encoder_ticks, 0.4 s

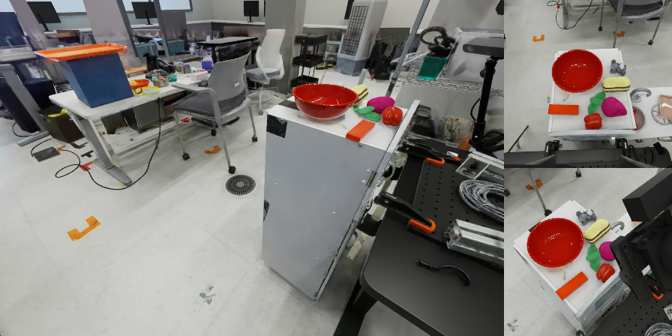R joints 0 81 100 -63 -1 1, 333 3 223, 72 1 -70, 0 -100 -2, 74. Camera 361 544 226, 52 -58 -63, -75 -67 -1
2050,2965,3182,1328,2042,2058,74

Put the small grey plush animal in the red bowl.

2016,3008,3163,1411,2001,2017,74
